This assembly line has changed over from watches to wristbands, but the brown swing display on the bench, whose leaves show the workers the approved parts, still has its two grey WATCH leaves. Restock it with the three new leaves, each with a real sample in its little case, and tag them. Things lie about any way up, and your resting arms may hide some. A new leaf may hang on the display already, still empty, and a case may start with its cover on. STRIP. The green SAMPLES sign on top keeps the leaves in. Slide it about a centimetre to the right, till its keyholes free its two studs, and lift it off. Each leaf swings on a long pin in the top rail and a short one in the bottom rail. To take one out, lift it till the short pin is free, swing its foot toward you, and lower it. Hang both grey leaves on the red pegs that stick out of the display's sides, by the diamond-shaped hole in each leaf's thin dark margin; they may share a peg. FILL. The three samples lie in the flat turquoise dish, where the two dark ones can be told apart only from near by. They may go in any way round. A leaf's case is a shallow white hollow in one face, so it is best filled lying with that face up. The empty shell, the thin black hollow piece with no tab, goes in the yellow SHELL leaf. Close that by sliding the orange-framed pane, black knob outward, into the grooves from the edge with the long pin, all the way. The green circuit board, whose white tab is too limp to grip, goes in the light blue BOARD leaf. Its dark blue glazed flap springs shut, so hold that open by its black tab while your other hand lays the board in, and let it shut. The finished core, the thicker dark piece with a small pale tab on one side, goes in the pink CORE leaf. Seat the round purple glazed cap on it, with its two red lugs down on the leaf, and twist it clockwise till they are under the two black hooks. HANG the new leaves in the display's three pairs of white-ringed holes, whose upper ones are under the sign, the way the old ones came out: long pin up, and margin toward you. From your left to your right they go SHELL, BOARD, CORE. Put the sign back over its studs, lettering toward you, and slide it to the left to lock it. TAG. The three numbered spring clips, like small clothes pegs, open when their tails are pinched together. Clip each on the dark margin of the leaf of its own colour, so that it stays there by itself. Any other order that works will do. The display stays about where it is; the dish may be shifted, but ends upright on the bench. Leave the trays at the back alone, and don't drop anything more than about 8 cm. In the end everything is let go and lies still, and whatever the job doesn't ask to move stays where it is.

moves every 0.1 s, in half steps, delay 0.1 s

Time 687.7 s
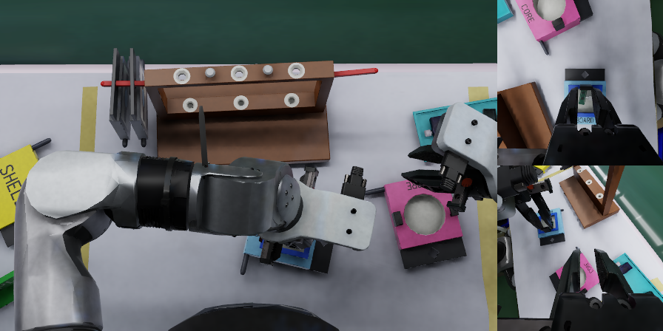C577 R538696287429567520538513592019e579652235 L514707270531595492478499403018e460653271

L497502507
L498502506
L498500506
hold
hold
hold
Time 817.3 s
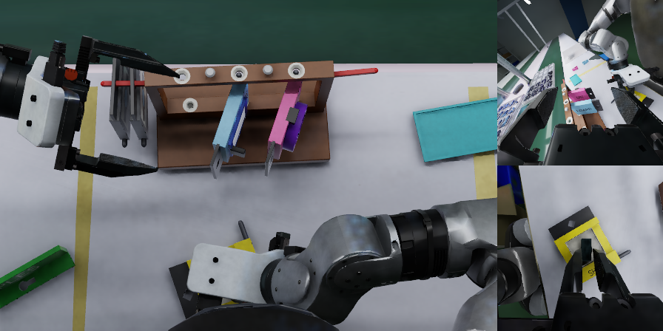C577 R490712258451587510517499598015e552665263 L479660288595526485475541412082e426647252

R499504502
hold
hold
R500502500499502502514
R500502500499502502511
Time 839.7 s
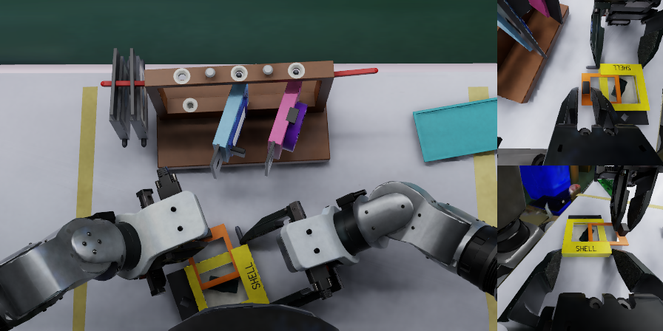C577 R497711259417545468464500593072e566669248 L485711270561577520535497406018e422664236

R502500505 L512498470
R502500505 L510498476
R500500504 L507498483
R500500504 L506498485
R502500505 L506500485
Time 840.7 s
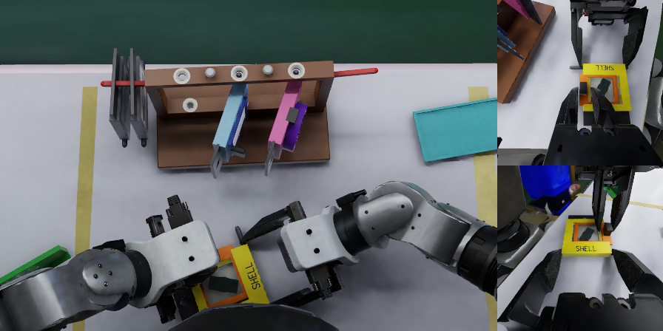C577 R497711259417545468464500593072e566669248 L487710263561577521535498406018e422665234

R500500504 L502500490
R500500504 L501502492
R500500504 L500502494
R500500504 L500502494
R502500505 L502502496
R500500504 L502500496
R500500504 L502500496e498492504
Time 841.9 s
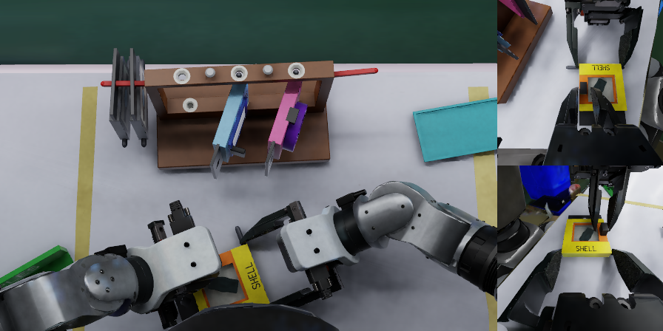C577 R497711259417545468464500593072e566669248 L488710262561577520535497406018e421664234

hold
R500500504500502500514 L500500500498500499506
R502500505500502500512 L500500500498500499506
R501500503500502500510
hold
hold
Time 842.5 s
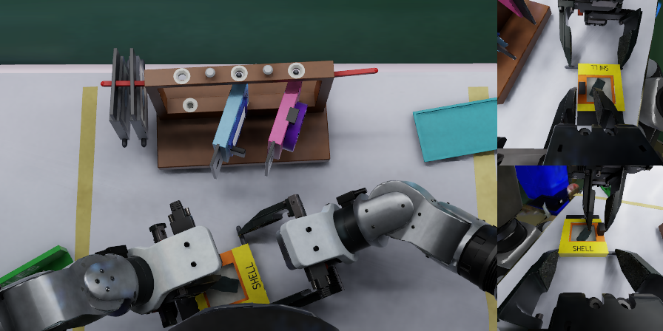C577 R497711260416545470466499594081e567668248 L488710262561576519535496406023e421662233

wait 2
R509490499 L488474502
R513478501 L480448502
R526470506 L476452490507500488500
R528462510 L483470478511502474500
R528460496501498509500 L486492477520502467500
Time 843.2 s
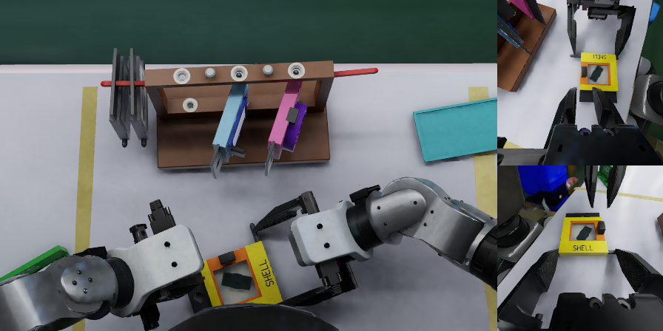C577 R503711261419551471467503595081e569666247 L482706258563575519537492407023e418655229

R520460484501496513500 L491494490528504464500
R506466481501496513500 L495494496524504473500
R500470480501496513500 L494498493519504480500
R498472480501496513500 L493504486512504486500
R500474480501498513500 L491510481508502486500
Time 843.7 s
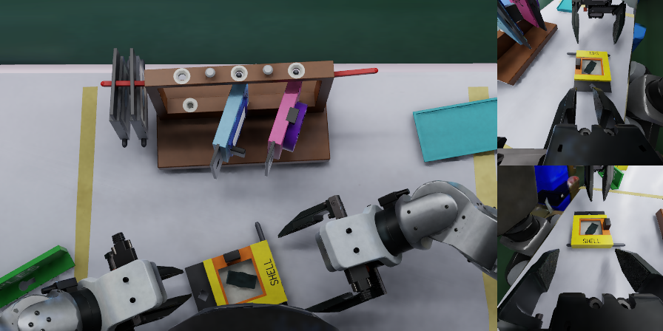C577 R509708258419550470467503594081e573662244 L479707256575559528536498407023e417649221

R496474483501496513500 L492508484506502490500
R495476487502496512500 L495508485504502491500
R492476488502496512500 L495508485503502493500
R492478488502498512500 L495508485500500494500
R494478489502498512500 L496508483500500494500
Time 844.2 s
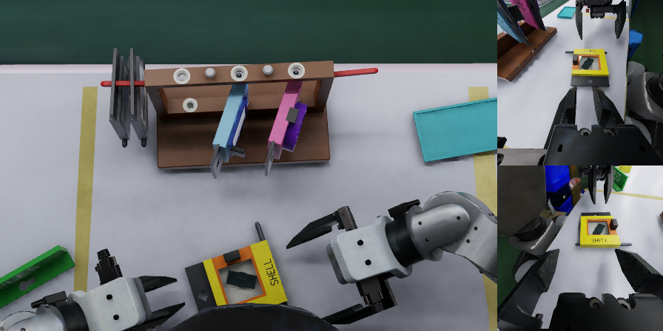C577 R510707255418549470467503594081e574660242 L478708254579553530535500406023e417651218

R494480489502498510500 L498506484500500494500
R493480491502496510500 L497506486500500494500
R490480492502496510500 L498504488
R489482495502496510500 L501502492
R489482495502496510500 L501502492
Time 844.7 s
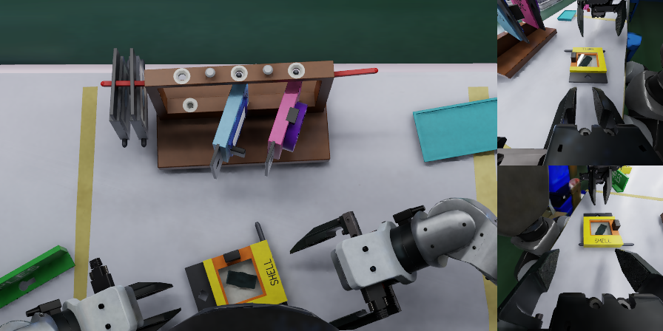C577 R511707254418549470467502594081e575659241 L477709253581551531535501406023e418652216

R488484497501496509500 L501502492
R488484497500496511500 L501502492
R490486498501498509500 L502502494
R494488500500500506500 L502502496
R497496501
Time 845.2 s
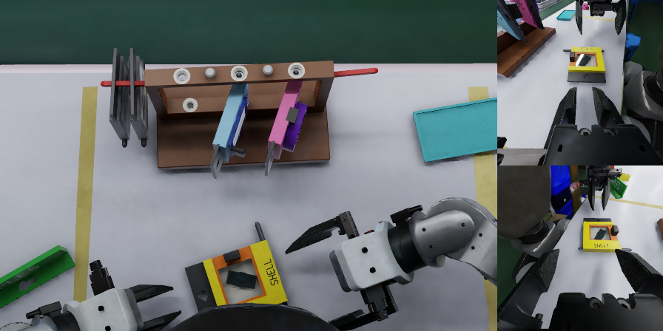C577 R510705254417547470466500594081e575659241 L477709252581550530535500406023e418653216

hold
hold
hold
L506502500500502500540
L512502503500502500540
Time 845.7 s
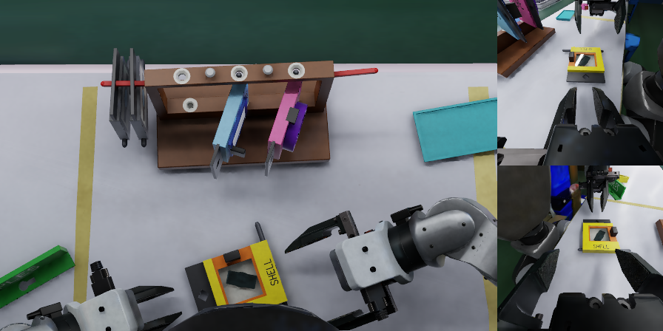C577 R509705254417546470466500594081e575659241 L477709252581550530535500406037e418653216

L516504504500504500540
L518502503500504500526
L518504503500504500514
L516504502
L516504502
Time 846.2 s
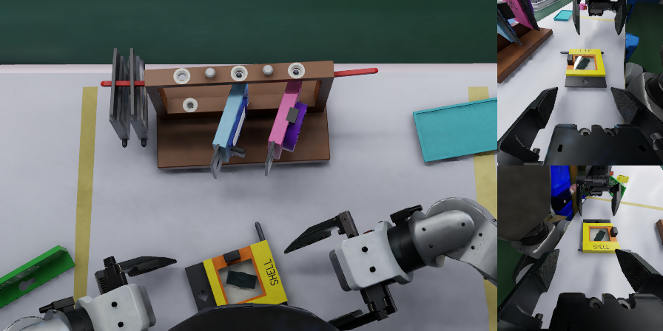C577 R509705254417546470466500594082e575659241 L481710253582550529533500406082e418657216

L516502502501504498500
L522506505
L523510507
L519514506
L510510502
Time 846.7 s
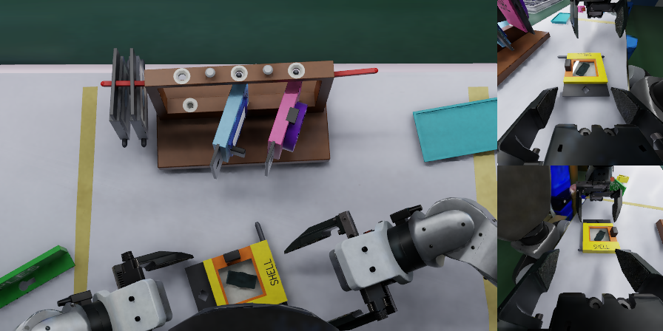C577 R509705254417546470466500594082e575659241 L485712254583549528532500405082e419661216

L508508501
L508504501
L511504505
L509504504
L511504505
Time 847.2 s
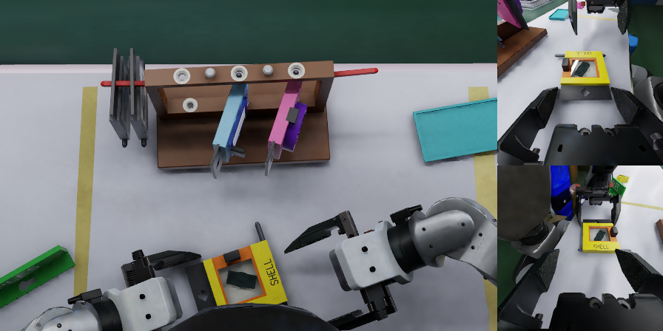C577 R509705254417546470466500594082e575659241 L487713255583549527531500405082e420664216

L512504503
L509504504
L504502502
hold
hold
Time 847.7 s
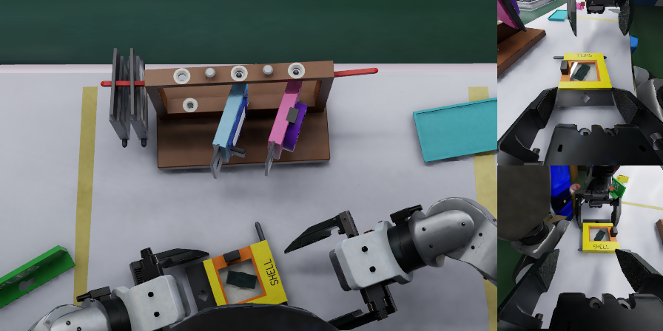C577 R509705254417546470466500594082e575659241 L489714255583549527531500405082e421666217

hold
L499500502499500502460
L500500500499500502460
L500500500499500502460
L498500499500500500460
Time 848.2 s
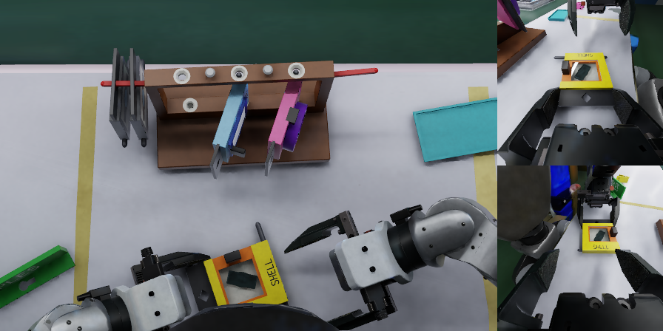C577 R509705254417546470466500594082e575659241 L489714255583549527531500405072e421665217

L498502499500500500460
R497468529502510501500 L497468503505498504490
R495438559501520503500 L494436504510496506490
R493424569498524504500 L492436510520496509490
R492428562498522506500 L499448519530494506490
